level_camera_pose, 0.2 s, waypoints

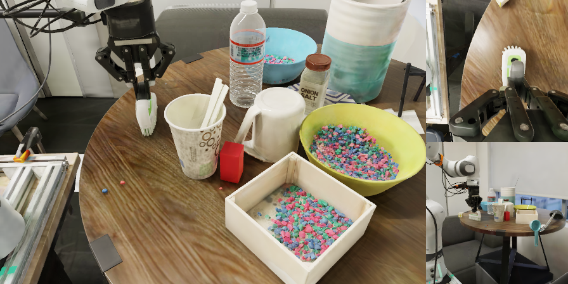R -137 343 531, -1 100 -1, 99 1 12, 16. Camera 407, -2 66 75, 100 3 0
R466586383499600499599501512016

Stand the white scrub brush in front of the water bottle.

R465586382500600500599500513000
